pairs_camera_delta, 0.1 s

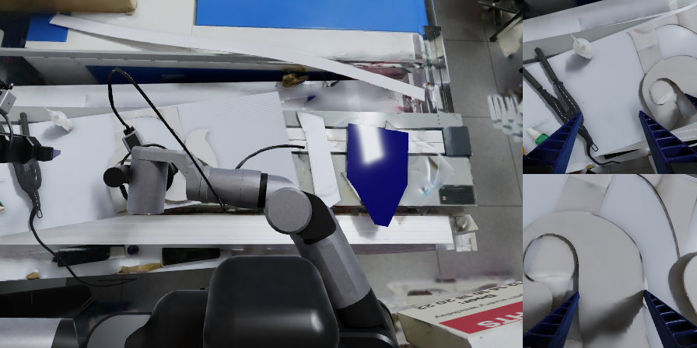R -276 -12 851, -29 -12 95, 84 -51 19, 83. L -498 -57 705, 0 -11 99, 99 15 2, 78. Camera 860, 5 -26 -96

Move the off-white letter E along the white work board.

R: position x=-2 y=+1 z=+4 rotation rx=+0.1 ry=+0.1 rz=+0.1 grip=-24 | L: position x=-4 y=+0 z=-5 rotation rx=+0.4 ry=+0.1 rz=+0.5 grip=+1
